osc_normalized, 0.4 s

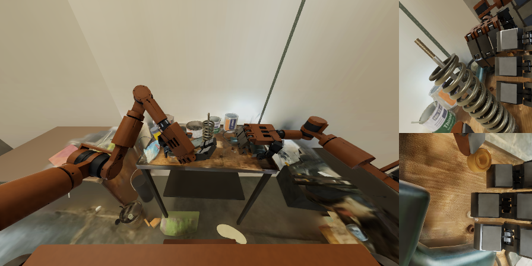R 522 -280 73, 2 -4 -100, -78 -63 1, 20, tips -134 -58 126, -133 -92 119, -95 -107 119, -75 -133 107. L 530 21 195, 89 -46 0, -46 -89 0, 60, tips -135 57 130, -153 124 129, -129 152 128, -102 175 117. Base. Head 0 36. Camera 82 1 547, 81 0 -59, 0 -100 0

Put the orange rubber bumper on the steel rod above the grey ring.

[-0.003, -0.005, 0.397, -0.057, 0.022, -0.320, 0.67, 0.000, 0.000, 0.000, 0.000, 0.000, 0.000, 0.000, 0.000, 0.000, 0.000, 0.000, 0.000, 0.000, 0.000, 0.000, 0.000, 0.000, 0.000, 0.02, 0.000, 0.000, 0.000, 0.000, 0.000, 0.000, 0.000, 0.000, 0.000, 0.000, 0.000, 0.000, 0.000, 0.000, 0.004, 0.000, 0.000]
